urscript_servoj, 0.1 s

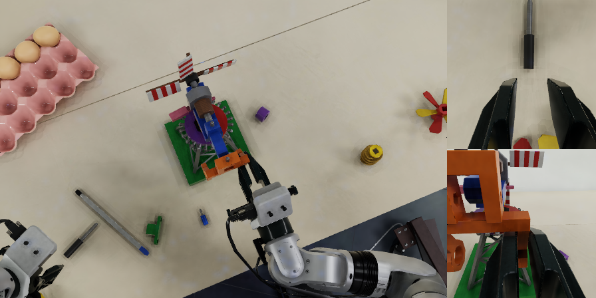R joints -26 -25 52 -26 24 10 -64, 305 -39 133, 100 6 1, 6 -100 1, 8. L joints -40 79 -39 25 -29 10 -63, 267 305 49, 22 -38 -90, -86 -51 1, 26. Camera 141 53 829, 26 -9 -96, -33 -94 0
servoj([-0.4456, -0.4323, 0.9124, -0.4560, 0.4260, 0.1765, -1.1094]) # right
rq_move(231) # right
servoj([-0.6979, 1.3845, -0.6865, 0.4360, -0.5066, 0.1728, -1.0920]) # left
rq_move(175) # left

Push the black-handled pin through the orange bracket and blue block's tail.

rq_move(255) # right
servoj([-0.6889, 1.3719, -0.6760, 0.4610, -0.5231, 0.1324, -1.0867]) # left
rq_move(178) # left
